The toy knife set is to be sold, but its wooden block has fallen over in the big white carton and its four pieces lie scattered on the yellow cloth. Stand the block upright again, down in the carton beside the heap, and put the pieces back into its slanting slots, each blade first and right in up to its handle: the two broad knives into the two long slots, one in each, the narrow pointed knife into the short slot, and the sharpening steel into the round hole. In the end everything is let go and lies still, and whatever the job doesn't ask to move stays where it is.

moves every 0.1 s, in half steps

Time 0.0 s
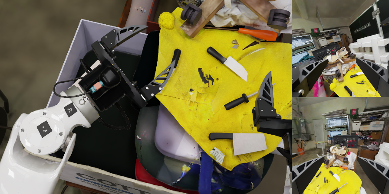C566 R561646327501505600600500499089e604641196 L506662351576490564563531429090e423702244

R491526498483480481460 L464526486478492518486
R483552498466462463460 L427552473455486536486
R496554499463462458460 L411548464453484542492
R492552500463460460471 L411548466453484542500
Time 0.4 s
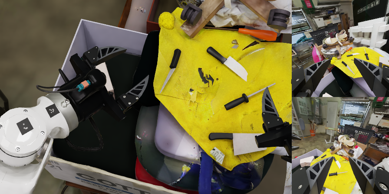C566 R556658326479532592593478529038e604639195 L492674345567531567564522426077e415700245

R488554501465458459484 L413546472469494534500
R495528503480476478494 L449518486477492524500
R493532504478478479500 L442538483472484528500e687536497
R494528499483482481500 L463528482473484523500e704542499
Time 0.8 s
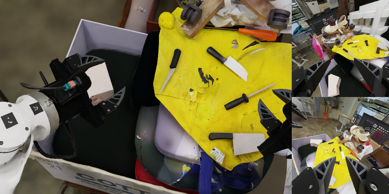C566 R554666325469554579579468553027e604639202 L482679343560546565561526425077e412698248

R497504505497496495500 L471522482472482513500e683534500
L477522483473484507500e642520498
L486518485478488501500e598510498
L496506491487492497500e553504499
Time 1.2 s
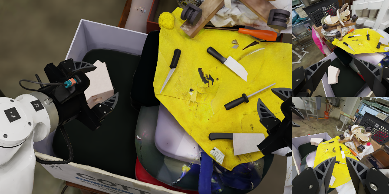C566 R554667326470555578578467553027e604639203 L478682341553557563565521427077e430702248

L503494497
L502496500
hold
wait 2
L500498500500502500500e495498503
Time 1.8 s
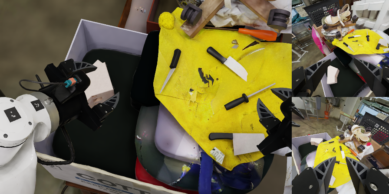C566 R554667326470555578578467553027e604639203 L479681341553557563565520427077e432702248

L500500502503504505500e485498506
L501502504507508511500e471496509
L505506503510514514500e458492512
L503510505513518519500e446488513
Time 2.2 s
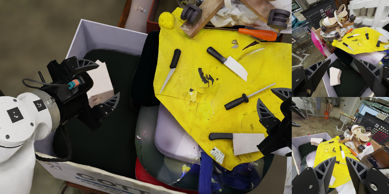C566 R554667326470555578578467553027e604639203 L480682342553557563558529424077e425701249

L503514505513522521500e434482518
L505518505512522524500e427476520
L499524504512522526500e420470520
L499530502512526524500e413462515
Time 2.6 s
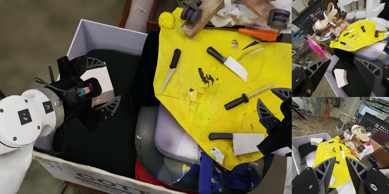C566 R554667326470555578578467553027e604639203 L481685342555559559539545419077e411695253

L492538500510524522500e410454512
L484544500505522521500e410446510
L475546498503520520500e411438507
L463548499502516516500e414432503
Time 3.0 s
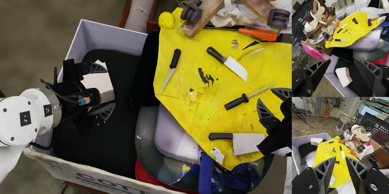C566 R554667326470555578578467553027e604639203 L479692342557563553519552417077e393685255

L456548498497512513500e419428497
L445548501495506512500e425424496
L437542503494502508500e432422490
L429538505493498506500e439422486
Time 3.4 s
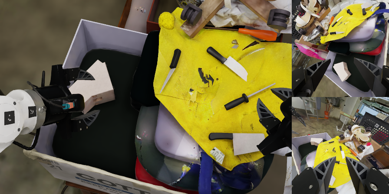C566 R554667326470555578578467553027e604639203 L469701342556568548513550414077e379670253

L426532510493492504500e449424484
L424524510492490502500e457428484
L425518512494488501500e465434482
L429512513496486501500e471442482
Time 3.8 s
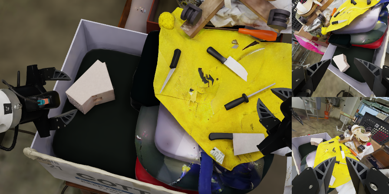C566 R554667326470555578578467553027e604639203 L456705344553569549519546413077e371657250

L441510510496488501500e480454484
L455506509498492500500e485466489
L472502505e492480494
L486502501e497490497
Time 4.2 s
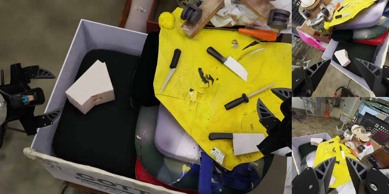C566 R554667326470555578578467553027e604639203 L449705345551570551523545414077e368650248

L494502499
L498502499
L498502500
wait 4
R493526498483480481500 L506526515486472510500
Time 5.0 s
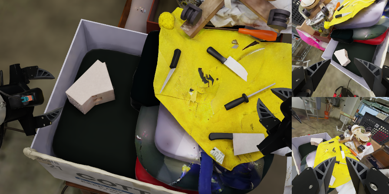C566 R554668325469558575575466557027e603638205 L447708346546573551527544414077e369651250

R484552496467460465500 L512554530472446519500
R484556502463458460500 L543554531469444518500
R484560502463458458500 L546548536471444517500
R482570500461458460500 L526544545471442526500e602360654
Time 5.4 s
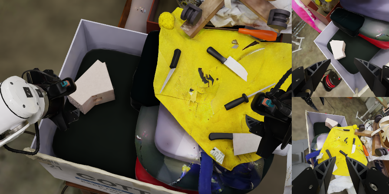C566 R550681324471584546542468585027e599634223 L454720349523586545552529419077e381656266

R484580500461458458500 L499556556465428535500e641362657
R485590498460456456500 L476574563467428541500e658398638
R483594498461456458500 L462586571472432544500e669432619
R487588499470468468500 L455594575482452537500e649464587
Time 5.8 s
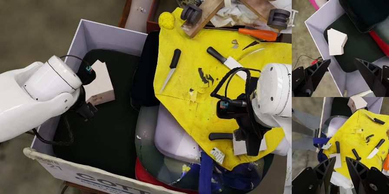C566 R547699323489598514505487599027e587628243 L455736356499595531572522434077e399646283

R490578502480480478500 L468594570496476524500e620498553
R498546500489490490500 L488550536502496510500
R500516498e490492509 L500518502
R504500499e498488500 L504502499
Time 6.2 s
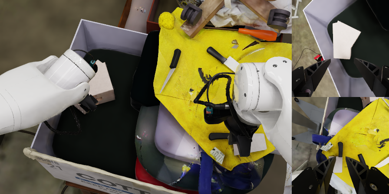C566 R546707323495600507497493600027e581629249 L451745363490595531575527439077e412646289

hold
hold
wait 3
R499526502 L501524506
R497550505499498504500 L503546514
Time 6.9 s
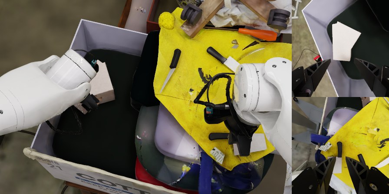C566 R546710324494600507497493600027e581629249 L452747364491595531575527439077e414648290

R496550501 L499556513
R498536500 L495556514
R497524503 L495546512e542516504
R498524500 L496540507e538512503
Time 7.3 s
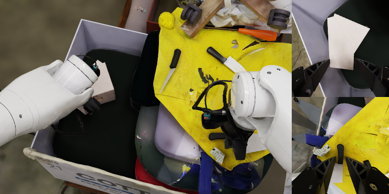C566 R545717324493600506497494600027e580633250 L452758367491595530575527439077e421652290

R500514502500500500473 L498518507500500502488
R500506500498500500473e495492503 L499504502500500502488
R500500502500500500485e495488503 L498500500500500500493
R502500501500500498485 L498500500500500500494
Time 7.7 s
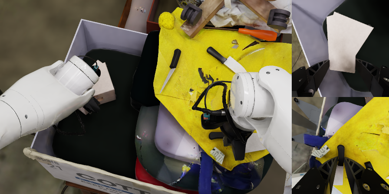C566 R545718324493600506497494600015e579632251 L452759367490595531575527439071e423653290

R502500500500500498485 L505500486500486500494
L509500471500472500494
R500494500 L520502462500470498504e502500500
R500486500 L518504465500470498500e507498502
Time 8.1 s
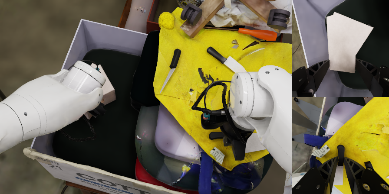C566 R545718324493600505497494600015e579632251 L453759362484594529585528455071e423654290

R500472500 L517500467498470500500
R500464500 L522502466498470499500
R500462502 L523502468500470498500
R500466502 L523502468500470500500
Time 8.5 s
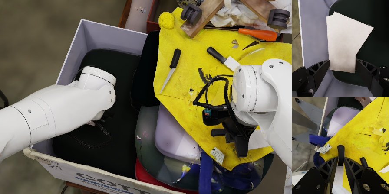C566 R546711324494600505496494600015e579629251 L456759356477594524593528476071e425655290

R500480500 L516502480500484500514
R498492500 L510502491500498498509
Re498486500 L501500498500500498505
Re498484500
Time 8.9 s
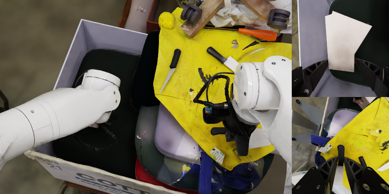C566 R545710324493600505497495600015e579627250 L457759354477595523594528480080e424656289

L500504502517502486500
L503508503534506471500
L490510494537508468500
L487514491536506469500
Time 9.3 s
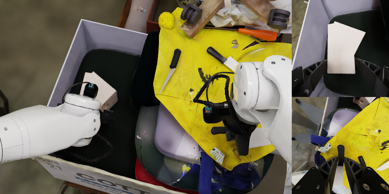C566 R545710324494600505497494600015e579627250 L459760356498588547597513481080e410656286

L489516490536506469500
L489518490536506469500
L488518484519504483500
L488514484
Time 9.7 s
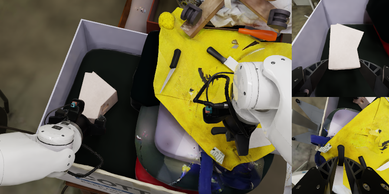C566 R545710324493600505497494600015e579626251 L458762355513576563598500479080e399659281

hold
hold
hold
L505496503500494500500
L507492504500488500500
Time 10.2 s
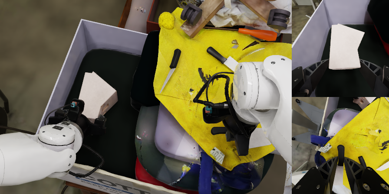C566 R545709324493600505497494600015e579626251 L458762355511576564598500482080e399659281

L511494503500492498460
L506500501500498498460
L501502498500500500460
L501502498498500500460
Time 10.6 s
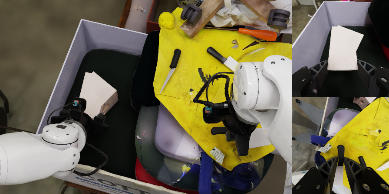C566 R545709324493600505497494600015e579626251 L459761356510576564599500484065e400659281

L501502498498500500460
L501502498500500500460
L489476497499516521490
L478450493498532542490
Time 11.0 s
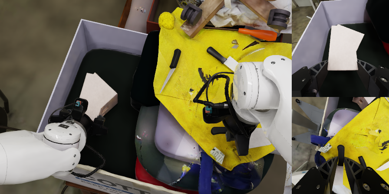C566 R545709324493600505497494600015e579626251 L457759354507579561597510476065e401657282

Re498488500 L478442503500536549490
Re498488500 L486446510502536551490
L496452507500538549490
L501456506500540549490
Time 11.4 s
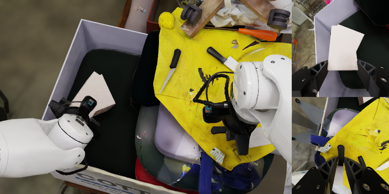C566 R545709324494600506496494600015e578625251 L453751353493580560576543451065e403648286

L502460510502538551490e529478516
L506466507502538549490e533482517
L509472502500538549490
L507474502500540551490
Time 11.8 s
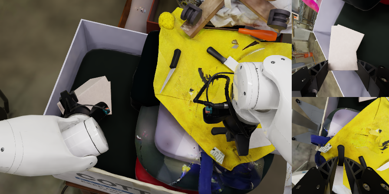C566 R545710324494600505497495600015e578625251 L453745353480575563537565434065e411644289

L512478505500540549490
L509482504498538552490
L509486504500538551490e583464519
L509492504500540551490e592462514
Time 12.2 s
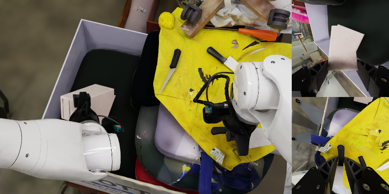C566 R545710324493600505497494600015e578625251 L454744352472568567492568427065e424639292

L506492509501540553490
L506496507502538551490
L503504503500532543490
L499506504501528537490
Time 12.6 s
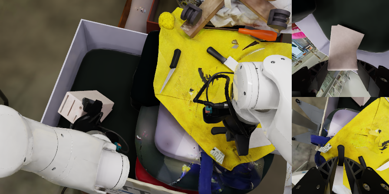C566 R545709324493600505497494600015e578625251 L454745352468559574452558434065e441636293

Re498488499 L494508508502520524490
Re498488499 L490514502502514516490
L492510502502506508490e543500491
L496504501e547490491
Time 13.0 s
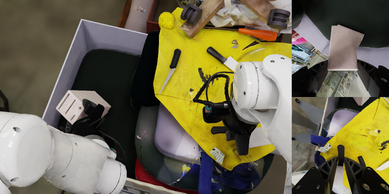C566 R545709324494600506496494600015e578624251 L453747353468554578442554439065e449636291

L500500500499502502520
L500500498498502500520
L500500500500500500516
L501498504e538492489
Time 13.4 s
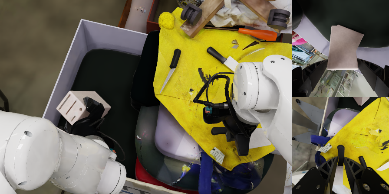C566 R545710324494600505497495600015e578624251 L452748352468555577442553438083e452635291

L506488484e548478484
L520468470
L517458461
L516452463
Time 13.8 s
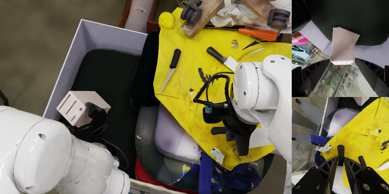C566 R545710324493600505497494600015e578624251 L455742346469555578441553439083e457628288

R454482513515496509490 L512436472e541428473
R408464527529490518490 L508426475e549418463
R387454526533486519490 L514400490508530500460
R389456525533488519490 L517388494511556495460
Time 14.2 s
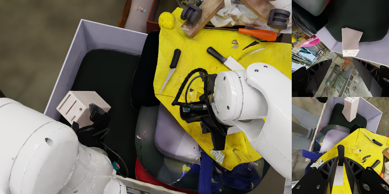C566 R528702330482595525492473596015e579624249 L461726341483554583433555451060e461612283

R390464523531488519490 L502384491514560497460
R394474520531488517490 L499382496514560497477
R400488518529490516490 L497396495512558497490
R401498518527490516490 L493404498514558497500
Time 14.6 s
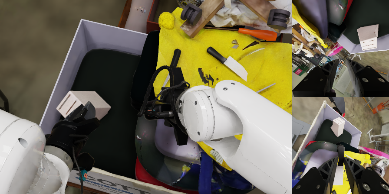C566 R506697336468584545491450586015e579627251 L466704338529546584421561494029e456597278

R403506518527490516490 L493430498513558495500e468478495
R405508517527488516490e479528522 L490446500514556497500e460498512
R405510517526488514490e473530523 L490468500514556497500
R405512517526490514490 L494480501514558497500
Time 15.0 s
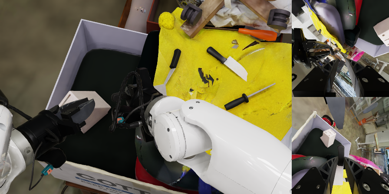C566 R487698341456568558491432573015e575633254 L470694335568535564432563537029e448596280

R442510506515494509490 L494492499510558498500e440532533
R484506500 L498490500512558497500e429528530
R501498504 L489488513509528496500
L485500516
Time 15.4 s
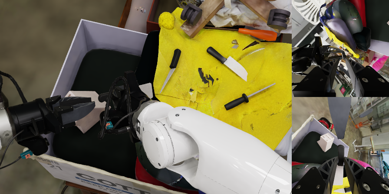C566 R482699342453565560492429570015e572636256 L471693334586530541450561561029e439601285

L492500508
L492498508
L492498508
L492498508
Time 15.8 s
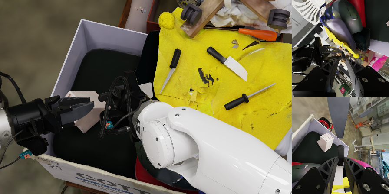C566 R482698342453565560492429570015e572636256 L470693334586530541450561561029e439602285

L496498507
L499498504
L499498502
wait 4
L513508511495500497500
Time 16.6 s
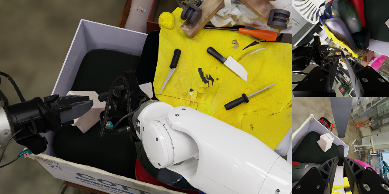C566 R482698342453565560492429570015e572636256 L470693335586530542449562560029e439602285

L526516522492502494500
L531518519495502495500e471514509
L526516514e462504505
L524502515
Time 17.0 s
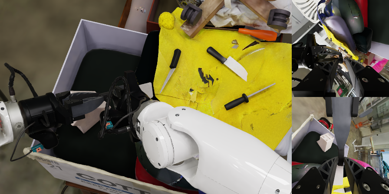C566 R482698342453565560492429570015e572636256 L476696339586530540451565558029e435604286

L526504512
L516506506500502498472e476504502
L506504501500502498472e465500500
L499496502501498498486
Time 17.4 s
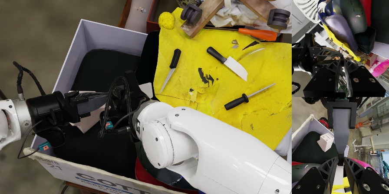C566 R482699342453565560492429570015e572636256 L479696339587529539452566559012e432604286

L497498505500498500490
L497500505500498500490
L497500505500498500490e485498499
L497500505e487498499
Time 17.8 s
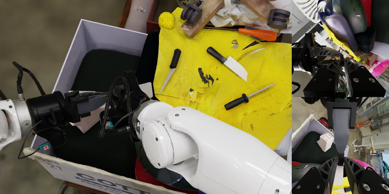C566 R482699342453565560492429570015e572636256 L479696339587529539452566558012e431604286

L497498505
L497500503
L497500503
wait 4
R501502498500500500519
R501502498500500500519
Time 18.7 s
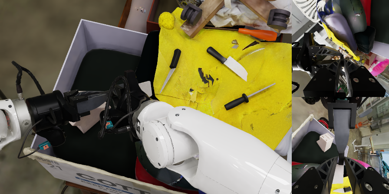C566 R482698342453565560492429570025e573636256 L478696340587529540451565558012e430604286

R500502498500500500514
L508500492
R511486487 L506500492e479498499
R520472474 L505500495e477498497
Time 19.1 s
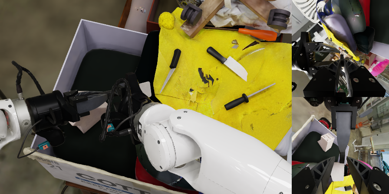C566 R484697340453565560492429570033e574635255 L478696340587530540451565558012e429603286

R532454463 L500496500
R535446456
R546468503502484473494 L470500485501506529490
R556492550503468446494 L436496473501512555490
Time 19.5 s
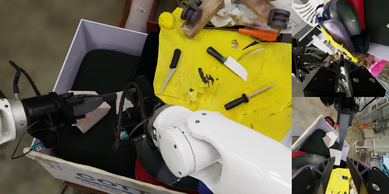C566 R492691336457571555476432569029e578628251 L474697337583541537445559559012e432599283

R563500579505466437500 L423482473503514563490e565412439
R560508578505466435500 L423484472501514564490e571426435
R560516576505466435500 L423484472501514564490
R559522572505466437500 L421486472504514565490
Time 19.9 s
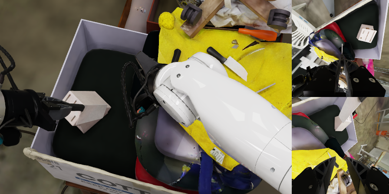C566 R504694351480585548430453554028e563618259 L457695331559575530430530565012e447586271

R558532570505466437500 L432494475502512557490
R558540568503466435500 L441504479500510551490
R543546557503474452500 L469526493500508535490e523496484
R531548550503482468500 L495544503500506518490e493502506
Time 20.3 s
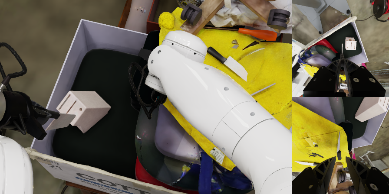C566 R514702363503587548408484535028e548620265 L448698329535589528428506570012e459584265

R517530527501492485500 L517554510
R504508509 L522564513
R499498504 L514544507
L504520499e484500510
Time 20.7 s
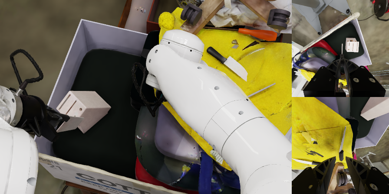C566 R516705366506587549406488533028e545623266 L451707331534590527429506570012e459588269

L498504500e482492502
hold
hold
hold
